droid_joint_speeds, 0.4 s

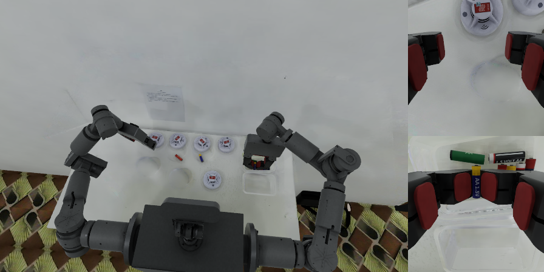R joints 11 75 0 -68 -81 -96 -124, 480 -284 11, 0 1 -100, -5 -100 -1, 3. L joints -153 -72 129 -105 -54 120 -38, 526 333 98, 28 -12 -95, -38 -93 1, 106. Camera -135 -40 1271, 53 4 -85, 9 -100 1

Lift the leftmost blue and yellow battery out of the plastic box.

[0.00, -0.01, 0.00, -0.01, 0.00, 0.00, 0.00, 1.00, 0.00, 0.00, 0.00, 0.00, 0.00, 0.00, 0.00, 0.00]
